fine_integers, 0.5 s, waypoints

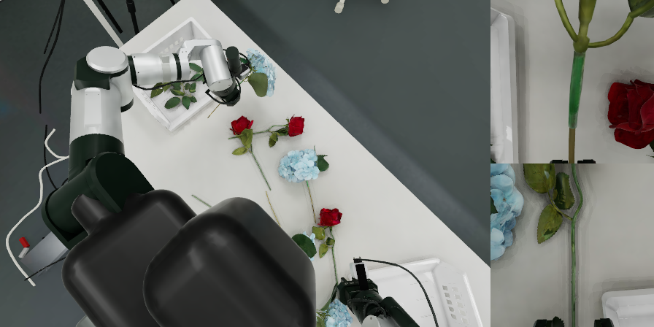R 245 -363 140, 19 25 -95, 80 -60 0, 23. L 389 359 160, 11 1 -99, 0 -100 -1, 3. Camera 153 20 1056, 13 13 -98, 72 -69 0
24454,-36335,13985,-26594,-13250,-4209,2341,38890,35876,16047,-31289,-70,-1650,313

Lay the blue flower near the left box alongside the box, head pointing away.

24452,-36335,13985,-26598,-13241,-4188,2358,39545,36211,7334,-31395,396,-1622,0
